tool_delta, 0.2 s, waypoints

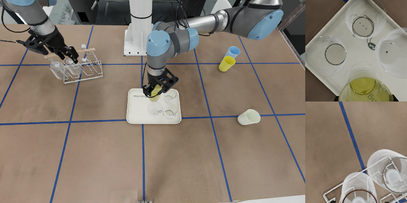R -407 537 471, 0 100 0, -95 0 31, 75. L 39 596 335, 2 100 -2, -71 0 -71, 75. Camera 704, 4 91 41, 100 -5 0

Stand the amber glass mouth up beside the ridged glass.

R500500508500500500499 L500500507500500500460
